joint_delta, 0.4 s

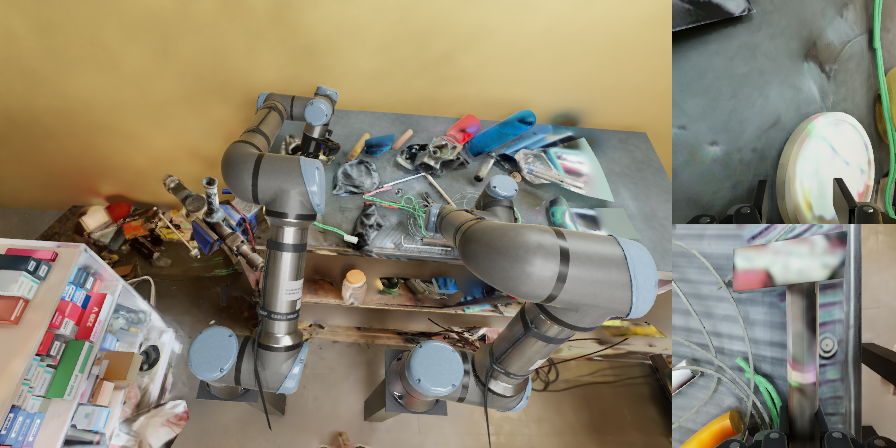R joints -96 -103 -127 -40 90 85, 431 -429 18, 0 0 -100, -100 3 0, 19. L joints -94 -142 -57 -103 104 111, 644 131 31, -50 27 -82, -72 40 57, 49. Camera -167 -18 1088, 51 1 -86, 6 -100 2

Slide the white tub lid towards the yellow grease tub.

R498490499511500499482 L503504490509500500499
